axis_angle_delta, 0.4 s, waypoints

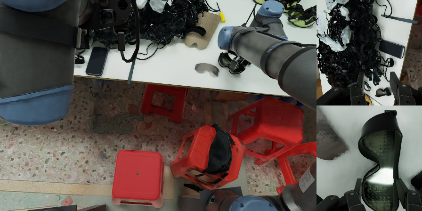R 611 -498 42, -3 -2 -100, 61 -79 0, 51. L 483 89 441, 65 6 -76, -76 5 -64, 39. Camera 98 -20 776, 41 -10 -91, -10 -99 6

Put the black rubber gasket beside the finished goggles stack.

right position: 0.0 0.0 -0.5; rotation: 0.17 0.86 0.48 0.1; gripper: 1.1
left rotation: 0.62 -0.67 0.40 0.1; gripper: 4.0
